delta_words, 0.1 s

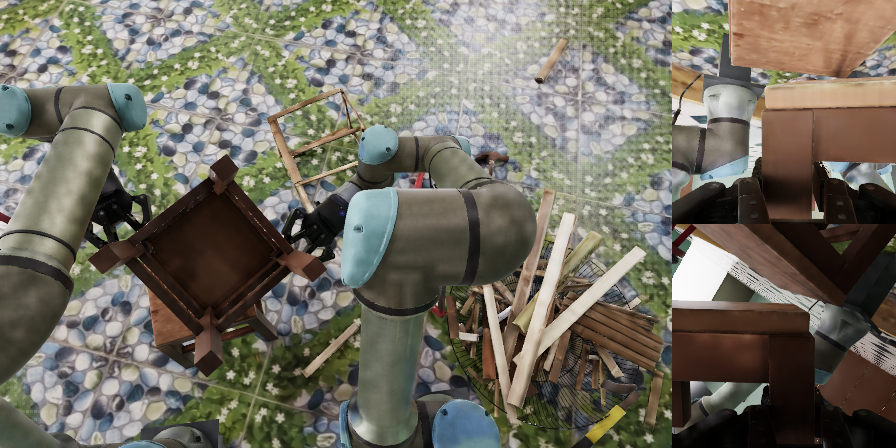R -105 830 287, -70 -3 -72, 60 53 -60, 32. L -372 750 275, 47 45 -76, 86 -4 51, 39. Camera 1187, 0 91 40, 100 0 0

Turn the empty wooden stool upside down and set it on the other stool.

R left 9 down 2 near 5 tipnear 4 cw 1 tipright 2 close 31 L left 13 down 11 away 1 tipnear 4 tipright 2 close 39
